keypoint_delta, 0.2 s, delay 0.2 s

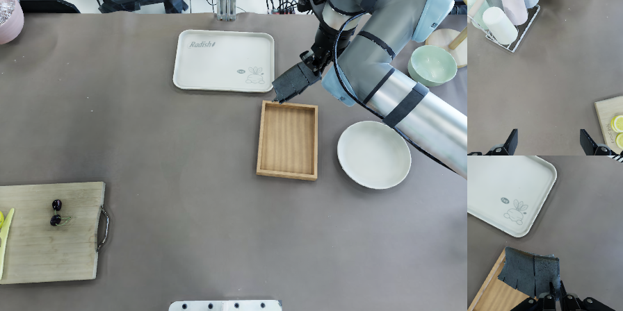R 221 644 474, 0 100 0, 90 0 43, 9. L -851 527 235, 0 100 10, 98 2 -20, 88. Camera 792, 1 94 35, 100 -1 0

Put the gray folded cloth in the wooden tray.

R472506431518500495484500505
